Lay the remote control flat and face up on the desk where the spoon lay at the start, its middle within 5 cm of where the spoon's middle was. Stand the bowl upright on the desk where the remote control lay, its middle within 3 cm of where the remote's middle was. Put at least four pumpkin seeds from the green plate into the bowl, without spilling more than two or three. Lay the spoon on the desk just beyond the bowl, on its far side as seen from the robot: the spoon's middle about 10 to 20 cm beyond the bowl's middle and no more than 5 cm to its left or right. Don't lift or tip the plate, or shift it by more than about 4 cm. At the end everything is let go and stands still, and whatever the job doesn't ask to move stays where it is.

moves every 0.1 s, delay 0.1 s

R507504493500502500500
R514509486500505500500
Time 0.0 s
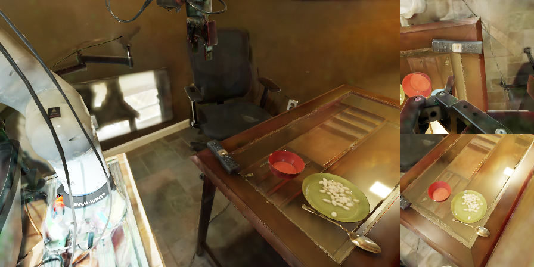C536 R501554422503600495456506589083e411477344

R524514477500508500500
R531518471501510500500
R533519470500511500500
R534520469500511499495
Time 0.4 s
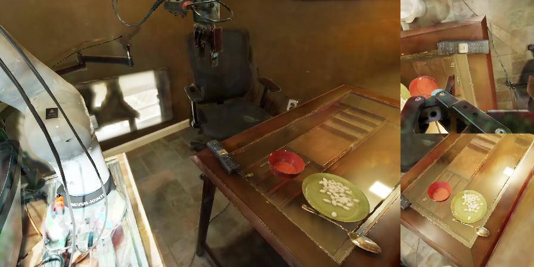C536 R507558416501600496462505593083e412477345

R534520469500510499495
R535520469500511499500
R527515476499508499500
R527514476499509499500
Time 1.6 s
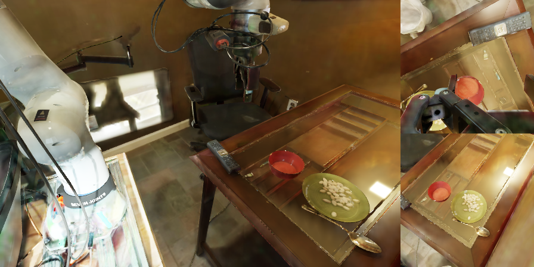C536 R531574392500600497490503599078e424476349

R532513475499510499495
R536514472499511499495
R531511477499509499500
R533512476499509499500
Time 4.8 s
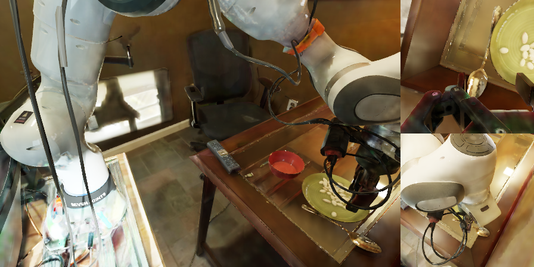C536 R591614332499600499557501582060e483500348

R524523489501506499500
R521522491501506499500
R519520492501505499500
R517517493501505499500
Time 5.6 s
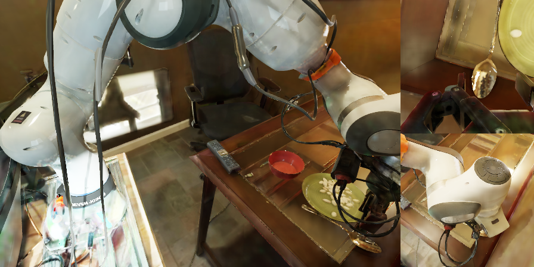C536 R597626326499600499563501578060e491509346

R509508499
R509509499
R509508499
R509505499
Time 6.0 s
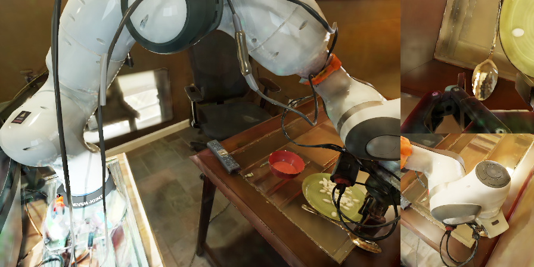C536 R598629326499600499563501578060e493511346

R508502500
R508500500
R508499500
R508498500
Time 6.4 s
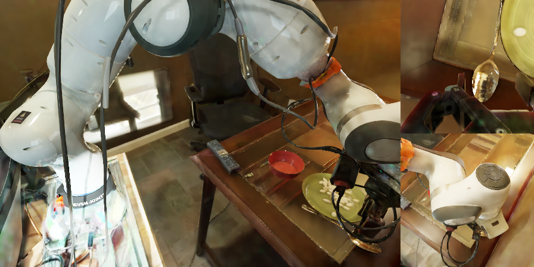C536 R598630326499600499563501578060e493512346

R507499500
R506499500
R504500500
hold
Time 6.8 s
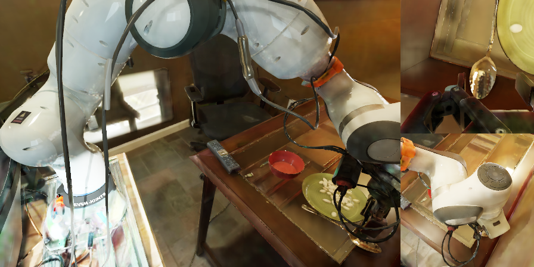C536 R599629326500600500564500577060e494512346

hold
hold
hold
R498499500
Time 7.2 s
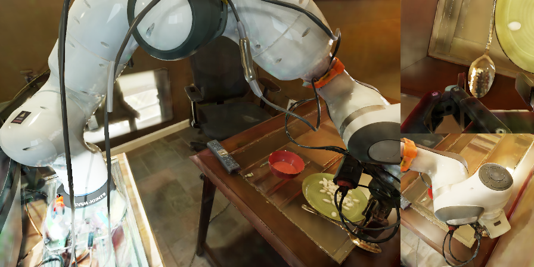C536 R600630326500600500565500576060e494513346

R498499500
R498499500
R498499500
R498499500
R498499500
R498499500
R498499500
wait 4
R500502499
R501504498
R502506497
R503508496
R504511495
R505512495
R506513495
R507513495
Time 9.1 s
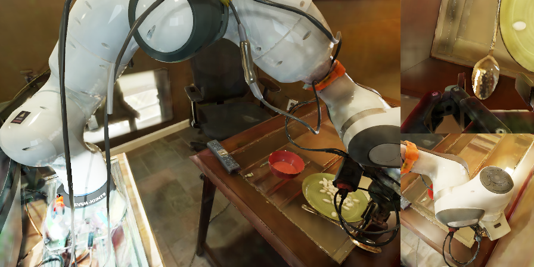C536 R599631324499600500565500576060e495514346

R508512496
R508513496
R509513496
R508513497
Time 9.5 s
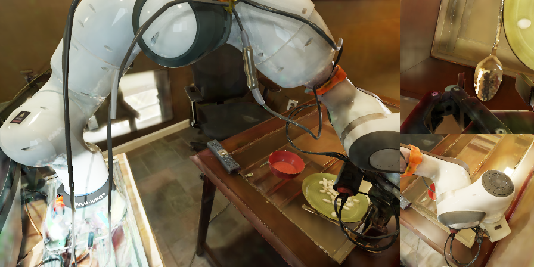C536 R600634324498600500565501576060e496516345

R508514497
R508514498
R508514498
R508514498
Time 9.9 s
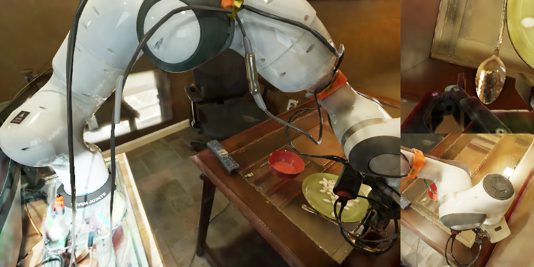C536 R600636323498600500566501575060e497517345

R508515499500498497500
R509514499500498497500
R509515499500498497500
R509515499500498497500
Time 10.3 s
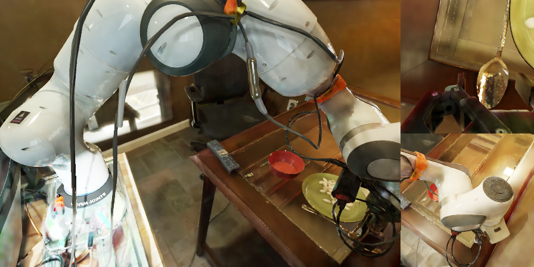C536 R600638323497600500566502575060e497518345

R509514499501498497500
R509514500501498497500
R509514500501498497500
R510514499500498497500
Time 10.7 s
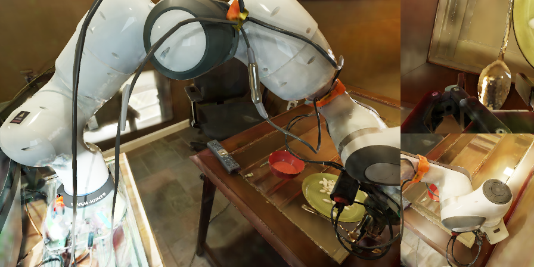C536 R599641323497600500566502575060e498520345

R510514499500498497500
R510514500500498497500
R509514500501498497500
R509514500501498496500
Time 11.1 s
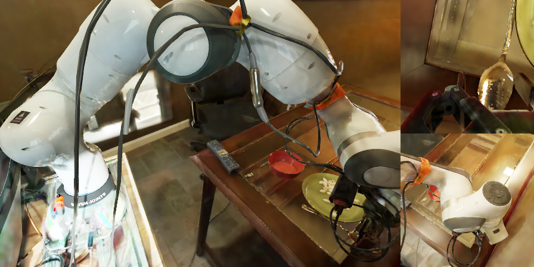C536 R600643323497600500566502575060e499521345

R509515500501498496500
R509515500501498497500
R508515500501498497500
R509515500501498497500
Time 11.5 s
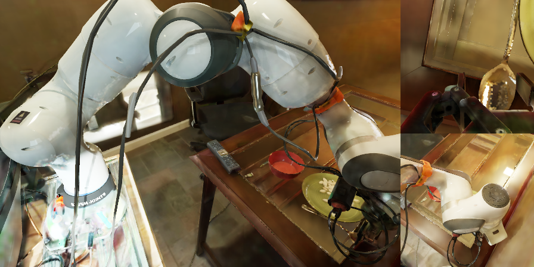C536 R600645323497600500566502575060e499523345

R500500500500500500500
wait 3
R496498497500500499500
R493495494501500497500
R488495490501500497500
R484495487501500497500
R480496489501499497496
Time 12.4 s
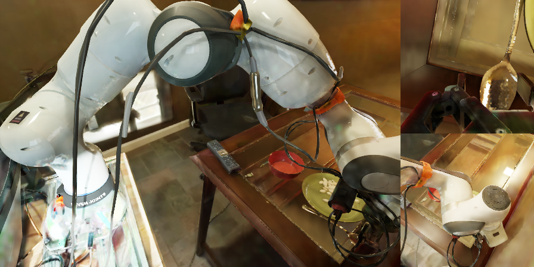C536 R599645320498600500567502574060e499522344

R478497491501498497500
R479497503501498497487
R480497513501498498491
R485496516501497498492
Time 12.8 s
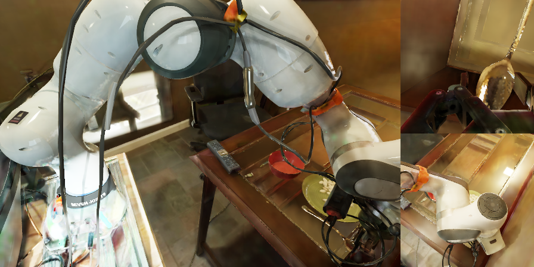C536 R595645317498600500568502574054e497519343

R487496519501497497490
R489496519500498497490
R489497517500498497492
R490497516500499497495
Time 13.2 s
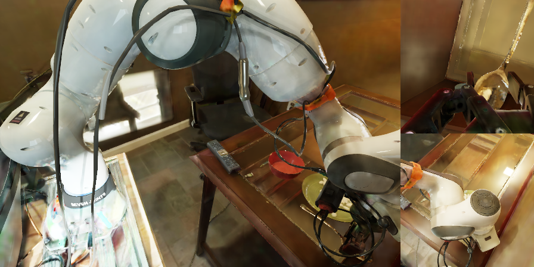C536 R592644321498600500567501575042e496515344

R492497513500500497495
R492497512500500498490
R492497512500500498490
R492497512500500497490
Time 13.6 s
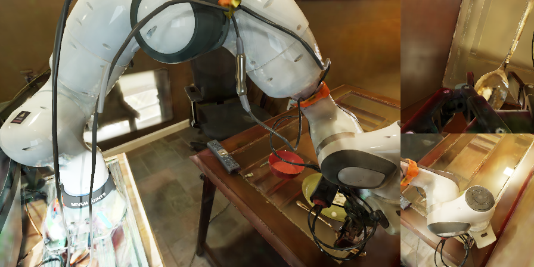C536 R590644325498600500566501575042e495514346

R493497511
R495496508
R496496506
R497497505
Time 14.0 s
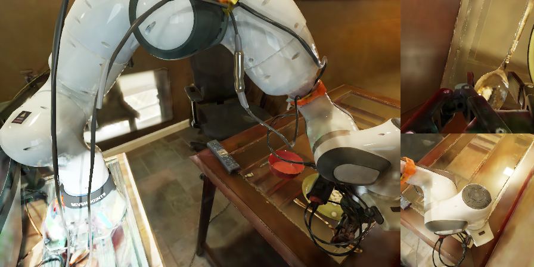C536 R589644326498600500566501575042e494513347

R497497504
R497498504
R496498504
R497498504
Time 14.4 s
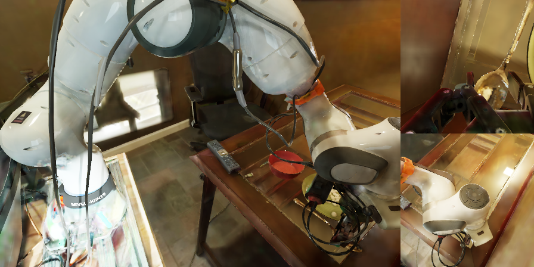C536 R589644327499600500566500575042e494512347

R498498503
hold
hold
hold
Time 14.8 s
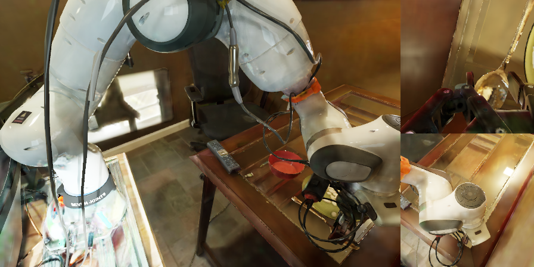C536 R588643328500600500566500575042e493511347

R502501499
R502501499
R502501499
R502501499
R502501499
R502501499
R502501499
R502501499
R502501499
R502501499
R502501499
R501494499500498501490
R500486498500497501490
R498477497500495501490
R494469497500493501490
R491466496500492502490
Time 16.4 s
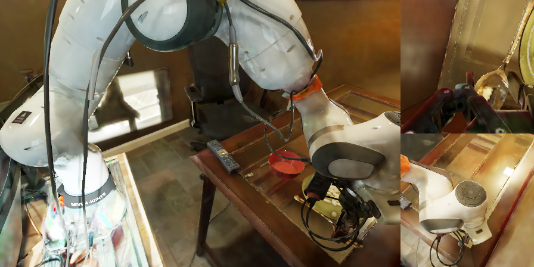C536 R590641328502600500565499576042e492510347

R489467496500492503490
R487476496499493503490
R487485496499494503490
R486493496499495503490
